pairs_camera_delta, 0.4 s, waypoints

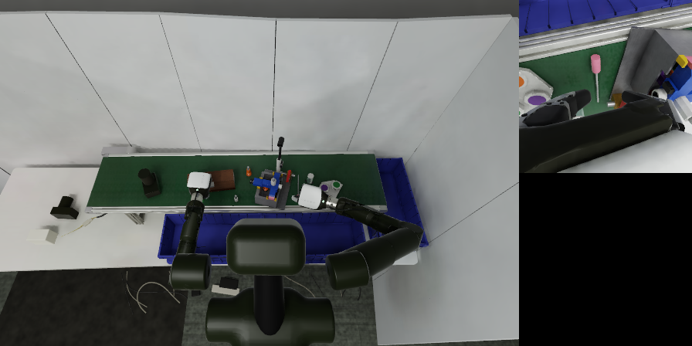R 189 110 1264, -15 1 99, -97 -17 -15, 35, tips -6 120 172, -8 174 178, -15 118 112, -34 121 109, -54 124 107. L -237 71 1334, 6 28 96, 12 -96 27, 53, tips 6 118 171, 9 190 173, 20 125 109, 38 127 108, 58 129 106. Camera 1270, -2 -51 -86

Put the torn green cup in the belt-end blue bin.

R: position x=+0 y=+0 z=+1 rotation rx=+0.3 ry=-0.1 rz=+0.0 grip=+5 thumb thumb_x=+0 thumb_y=+0 thumb_z=+0 index index_x=+0 index_y=-1 index_z=+0 little little_x=+0 little_y=+0 little_z=+0 | L: position x=+48 y=-21 z=-24 rotation rx=-3.1 ry=+8.8 rz=-2.0 grip=+6 thumb thumb_x=+0 thumb_y=+0 thumb_z=+0 index index_x=+0 index_y=-1 index_z=+0
